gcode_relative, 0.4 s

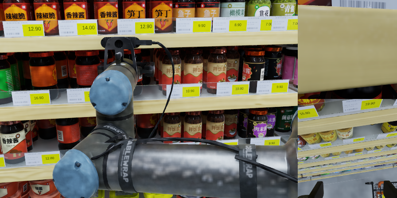R 371 -458 -124, 49 1 -87, -1 -100 -2, 88. L 464 592 87, 100 -6 2, -6 -100 0, 75. Camera -376 527 236, 96 2 -29, 2 -100 -1

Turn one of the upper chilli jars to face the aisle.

T2 G91 G1 X-4.2 Y0.5 Z3.5 A0.1 B0.0 C7.0 S54.4
